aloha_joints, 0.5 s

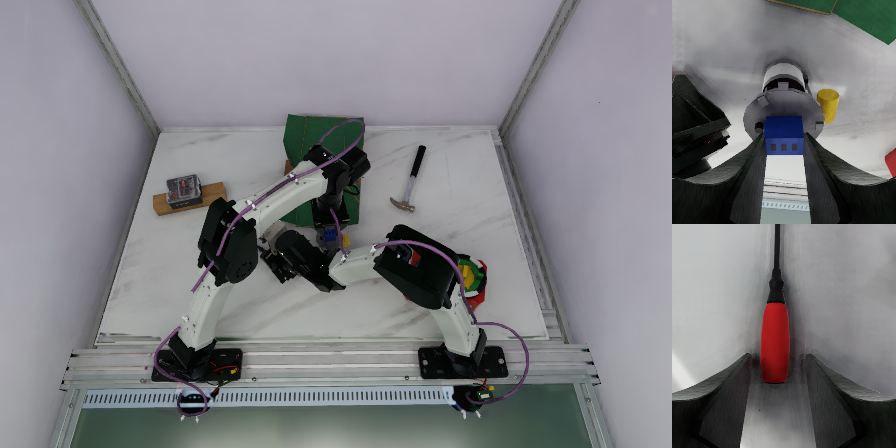R joints 61 120 64 21 9 5, 266 138 22, 52 64 -57, 78 -63 1, 46. L joints -45 127 118 -75 -9 -53, 307 2 112, 18 5 -98, 15 -99 -3, 30. Camera -184 -6 960, 51 -1 -86, -1 -100 0
[-0.786, 2.217, 2.053, -1.314, -0.165, -0.922, 0.35, 1.071, 2.089, 1.119, 0.362, 0.165, 0.094, 0.54]

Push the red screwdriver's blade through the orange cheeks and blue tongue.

[-0.787, 2.250, 2.024, -1.284, -0.159, -0.932, 0.00, 1.076, 2.140, 1.123, 0.450, 0.188, 0.101, 0.55]
